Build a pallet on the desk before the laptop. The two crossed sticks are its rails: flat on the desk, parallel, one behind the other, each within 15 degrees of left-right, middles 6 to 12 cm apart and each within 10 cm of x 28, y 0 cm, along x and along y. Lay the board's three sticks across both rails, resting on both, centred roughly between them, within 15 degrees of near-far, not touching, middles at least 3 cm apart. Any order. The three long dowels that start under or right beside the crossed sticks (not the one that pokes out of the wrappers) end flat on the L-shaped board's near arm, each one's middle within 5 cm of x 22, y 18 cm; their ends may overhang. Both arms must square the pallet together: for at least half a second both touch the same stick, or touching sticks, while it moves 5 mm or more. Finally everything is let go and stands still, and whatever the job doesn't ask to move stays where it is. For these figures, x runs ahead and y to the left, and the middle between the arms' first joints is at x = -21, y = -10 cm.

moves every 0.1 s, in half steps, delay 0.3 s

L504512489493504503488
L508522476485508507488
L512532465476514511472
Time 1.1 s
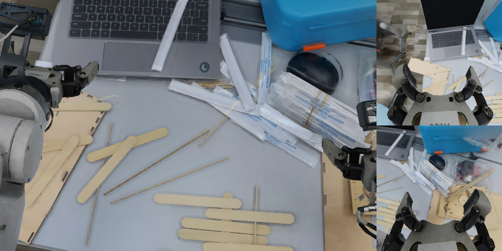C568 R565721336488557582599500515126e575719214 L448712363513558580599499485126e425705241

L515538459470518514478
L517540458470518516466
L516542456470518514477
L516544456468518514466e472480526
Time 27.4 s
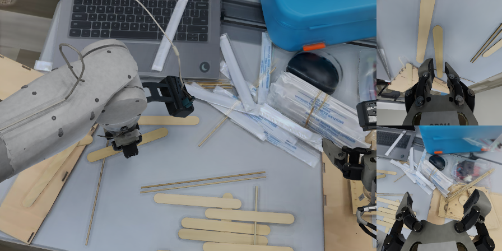C568 R565721336488557582599500515126e575719214 L472755341500600499537499407025e425658288

L500502500500500500494
L500502498500500500488
L498502498500500500489
L498502498500500500490
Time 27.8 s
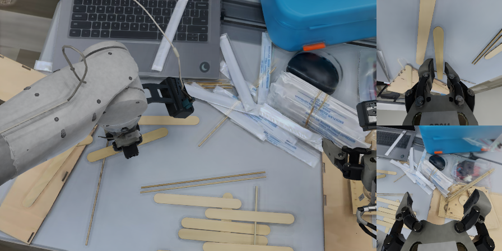C568 R565721336488557582599500515126e575719214 L472757341500600499537499407022e426659288

L498502500500500500492
L498502500500500500495
L498502500500500500495
L498494500500500502504
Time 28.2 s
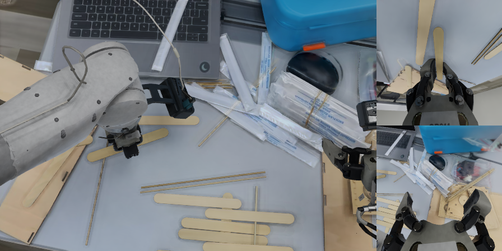C568 R565721336488557582599500515126e575719214 L473757341501600499537499407015e426659288

L498488500
L498472500
L500460502
L503470506
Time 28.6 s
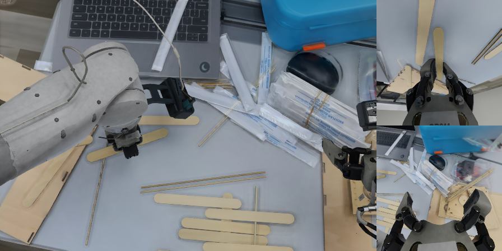C568 R565721336488557582599500515126e575719214 L472757341500600499537499407015e425659288

L505484505
L504494501
L504494501
L502494502
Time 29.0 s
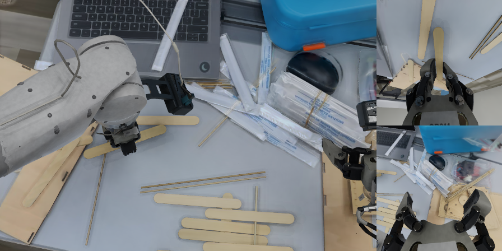C568 R565721336488557582599500515126e575719214 L472752341499600499537500407015e424656288

L502494502
L502496502
hold
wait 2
L526492489500524498500
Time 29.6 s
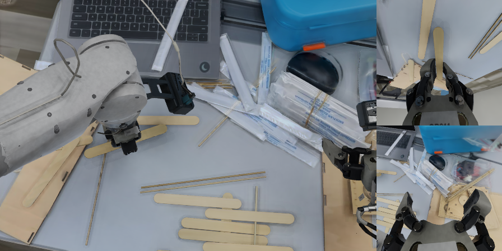C568 R565721336488557582599500515126e575719214 L472751341500600499536500407015e424656288

L554482476500548498500
L566502471500554500500
L558524473500550500500
L529534482500528500500
L506532491498506500500
L496526499
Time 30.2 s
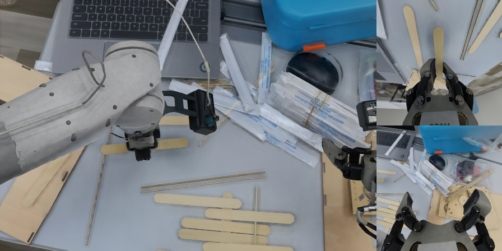C568 R565721336488557582599500515126e575719214 L482750337500600500507500400015e427655289

L500520498
L502512498500502500514
L501506496500502500510
L499504496500500500506
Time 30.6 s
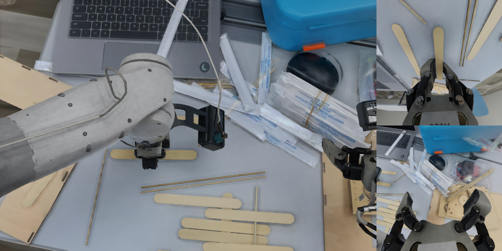C568 R565721336488557582599500515126e575719214 L484755336500600499501499400015e430657289

L499504496
L498504498
L498504498
hold
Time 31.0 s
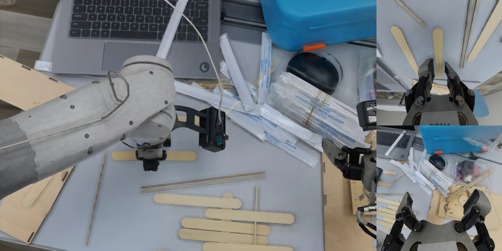C568 R565721336488557582599500515126e575719214 L484756336500600500500500400024e431658289

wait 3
L500488500
L500474500
L478464514
L457462530
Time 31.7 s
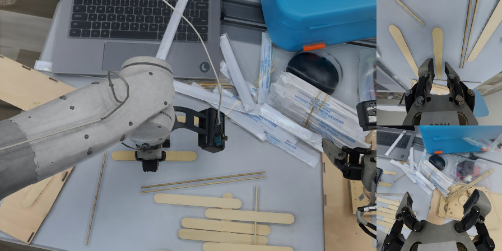C568 R565721336488557582599500515126e575719214 L484756335500600499500499400024e430658289

L428472548
L415480557
L404488561
L404494561
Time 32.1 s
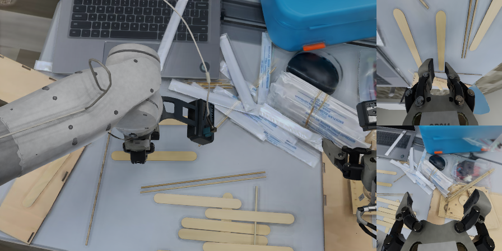C568 R565721336488557582599500515126e575719214 L478751338500600499499499400024e426655289

L403500559500496502500
L403502559
L425506545
L440504538
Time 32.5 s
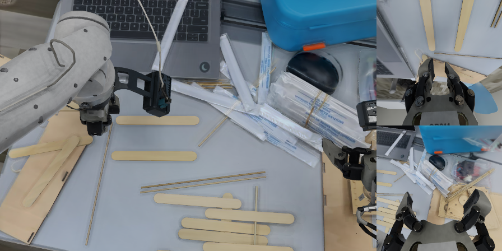C568 R565721336488557582599500515126e575719214 L460749350500600499499499400024e424653288

L460498524
L468494514504500509500
L493496503e494502499
hold
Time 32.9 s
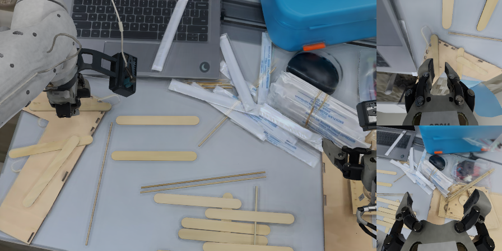C568 R565721336488557582599500515126e575719214 L448751357502600499501499400024e429650290

L504500499
hold
hold
hold
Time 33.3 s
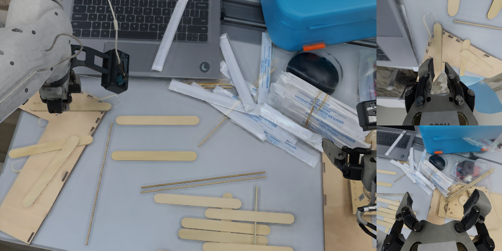C568 R565721336488557582599500515126e575719214 L445750359500600500501500400024e429649291

hold
hold
hold
hold
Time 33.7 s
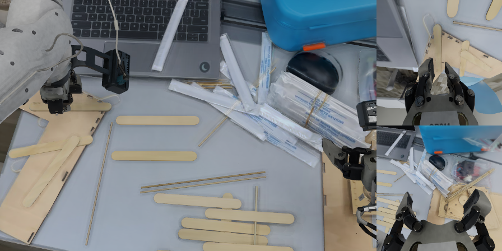C568 R565721336488557582599500515126e575719214 L446750358500600500501500400024e430649291

L498514502
L499528504
L502530502e539520503
L498524500e535514504
L489512504
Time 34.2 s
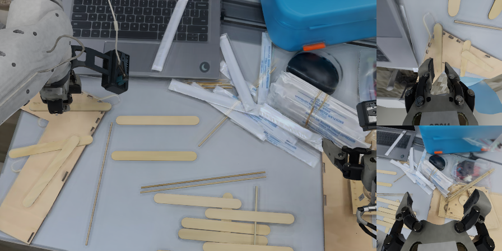C568 R565721336488557582599500515126e575719214 L445752359500600500501500400024e431651291

L493506505
L500504502500502500494
L502502502500502500494
L502502500500500500488
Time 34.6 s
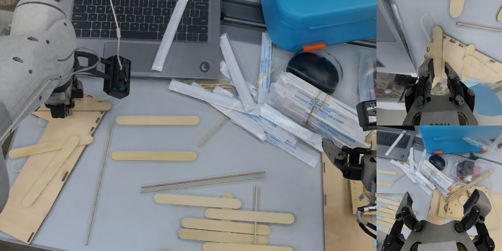C568 R565721336488557582599500515126e575719214 L445756359500600500502500400024e435653291

L502502500500500500489
L502502500500500500491
L502502500500500500492
L502502500500500500495
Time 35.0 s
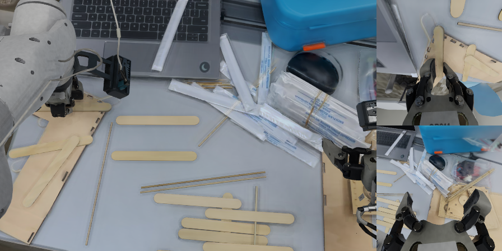C568 R565721336488557582599500515126e575719214 L445756359500600500501500400016e436654291

L500500500500500500495
L500494498500500500504
L500486498
L500472500
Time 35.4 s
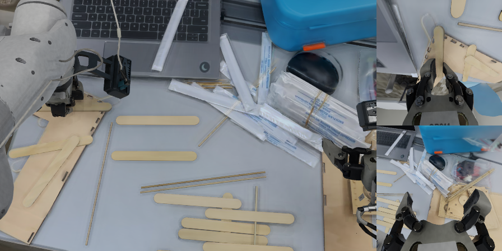C568 R565721336488557582599500515126e575719214 L445756359500600500501500400015e436654291

L499458506
L499468506
L499484506
L499494504e509494502
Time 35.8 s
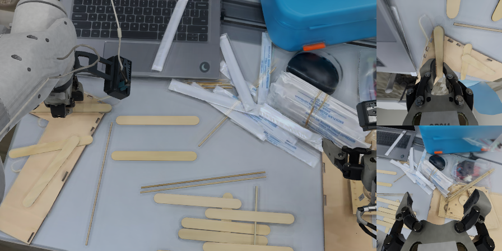C568 R565721336488557582599500515126e575719214 L446754358500600499501499400015e434651291

L499494504
L495494505
L497494505
L498496502
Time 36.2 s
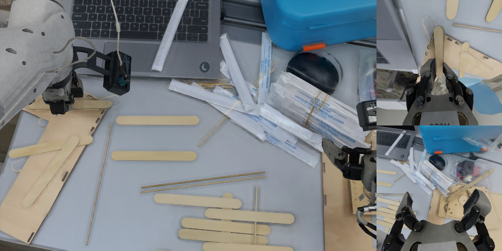C568 R565721336488557582599500515126e575719214 L446751358500600499501499400015e434648292

L498496502
hold
hold
hold
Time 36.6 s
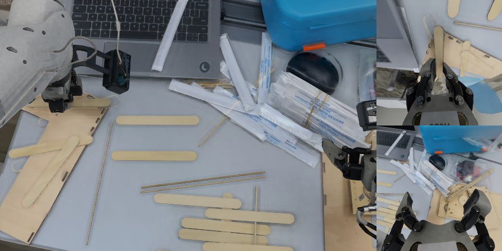C568 R565721336488557582599500515126e575719214 L445751359500600500501500400015e434647292

hold
L513498495500486498500
L525496491500474500500
L536494485498460500500
L543494482498452500500
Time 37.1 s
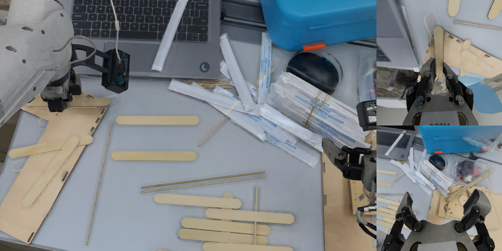C568 R565721336488557582599500515126e575719214 L446750359500600500503500400015e434647292

L547496481500450500500
L549496481500450500500
L551496478498448498500
L551498478500448498500
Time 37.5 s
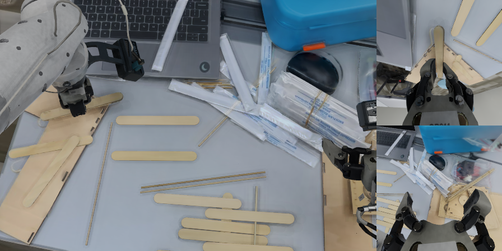C568 R565721336488557582599500515126e575719214 L453750356500600500534500406015e434645292

L551498480500450500500
L551498478498450500500e500510498
L553500480498450498500e500516498
L556504475499448496500
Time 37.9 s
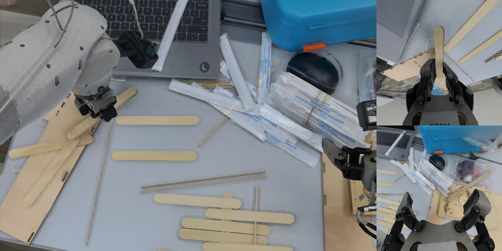C568 R565721336488557582599500515126e575719214 L462749353500600500567500426015e434643292

L551506476500448498500
L554506476498450498500
L555508478498450498500
L555510478500448498500
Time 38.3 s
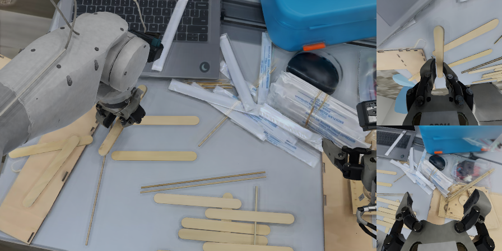C568 R565721336488557582599500515126e575719214 L471749350500600500590500457015e435645292

L541514482500460498500
L532518484498474498500
L517522491498488500500
L507524497e505530495
